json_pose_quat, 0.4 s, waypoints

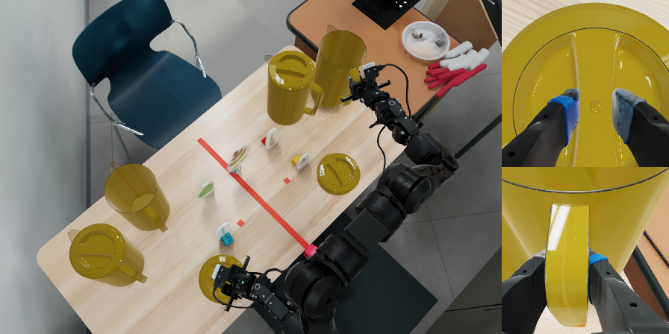R 337 -452 237, 84 -32 -43, -37 -93 -2, 7. L 205 257 56, 62 26 -74, 39 -92 1, 20. Camera 24 312 1415, 26 -26 -93, -71 -71 0
{"right": {"position": [0.337, -0.452, 0.237], "rotation": [0.091, 0.831, -0.163, 0.525], "gripper": 0.007}, "left": {"position": [0.205, 0.257, 0.056], "rotation": [0.068, -0.914, -0.187, -0.354], "gripper": 0.020}}

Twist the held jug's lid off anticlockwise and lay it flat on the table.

{"right": {"position": [0.347, -0.455, 0.222], "rotation": [0.093, 0.825, -0.167, 0.531], "gripper": 0.000}, "left": {"position": [0.204, 0.257, 0.045], "rotation": [0.070, -0.915, -0.185, -0.352], "gripper": 0.000}}
